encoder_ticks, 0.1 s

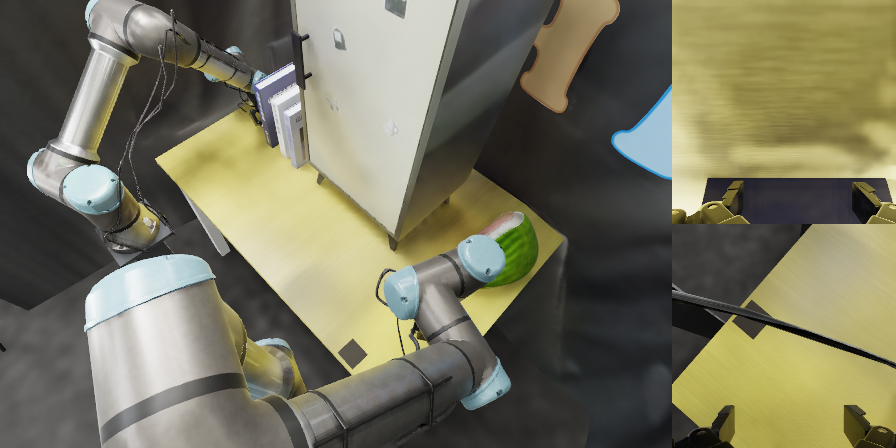R joints 72 -95 129 -115 -85 32, 379 -339 215, -11 13 -99, 77 64 0, 88. L joints 108 -32 81 -114 -142 122, 624 507 17, -1 -83 -56, 100 -1 0, 88. Camera 63 -415 1064, 35 38 -86, 73 -68 0
2864,965,3511,740,1082,2407,88,3282,1684,2974,756,436,3433,88

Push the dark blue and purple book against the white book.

2864,965,3511,740,1082,2407,87,3257,1678,3009,697,425,3394,88
